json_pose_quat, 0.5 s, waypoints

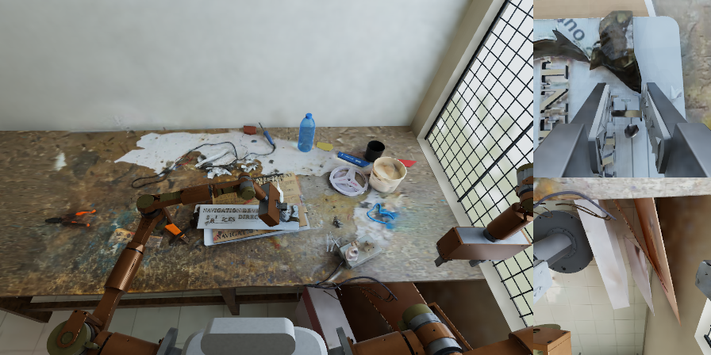R 196 -532 333, -1 2 -100, -1 -100 -2, 84. L 503 -91 52, -6 -51 -86, -100 5 4, 16. Camera -85 -40 1053, 63 1 -78, 0 -100 -2
{"right": {"position": [0.196, -0.532, 0.333], "rotation": [0.010, -1.000, 0.005, 0.007], "gripper": 0.084}, "left": {"position": [0.503, -0.091, 0.052], "rotation": [0.205, 0.667, -0.696, 0.170], "gripper": 0.016}}

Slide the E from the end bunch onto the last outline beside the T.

{"left": {"position": [0.513, -0.087, 0.050], "rotation": [0.204, 0.669, -0.694, 0.171], "gripper": 0.015}}
